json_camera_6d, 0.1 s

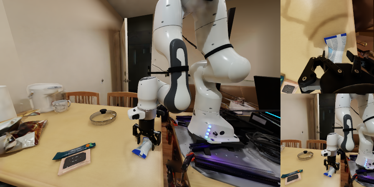R 29 268 477, -1 97 24, 87 12 -48, 80. Camera 388, 1 -97 -23
{"arm": {"position": [0.029, 0.268, 0.477], "rotation": [0.499, -0.203, 0.842, 0.867, 0.125, -0.483], "gripper": 0.080}}

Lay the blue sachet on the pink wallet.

{"arm": {"position": [0.028, 0.269, 0.476], "rotation": [0.499, -0.204, 0.842, 0.867, 0.124, -0.483], "gripper": 0.080}}
